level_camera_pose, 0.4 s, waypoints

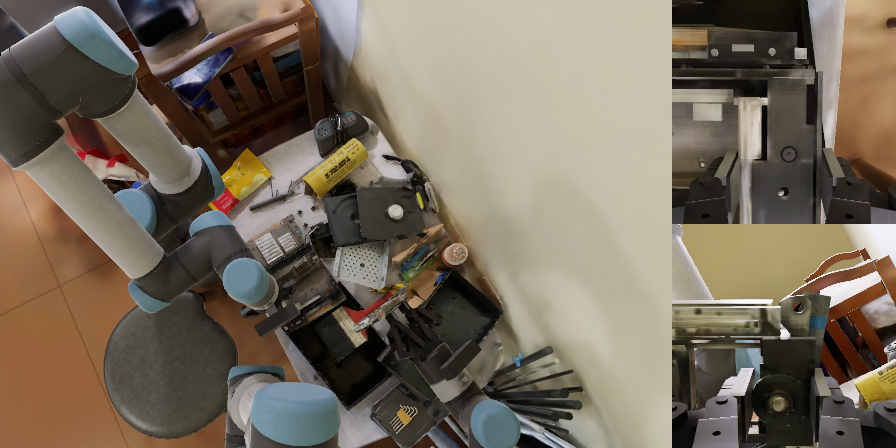R 118 1069 34, -60 0 80, 69 50 52, 28. L -138 1232 53, 8 99 -10, -85 2 -53, 38. Camera 1318, 0 98 19, 100 0 0
R530767259440500580569550552028 L466808263508599490415502447038

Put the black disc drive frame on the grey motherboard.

R530767259440500580569550552000 L466809263508599490415502447000
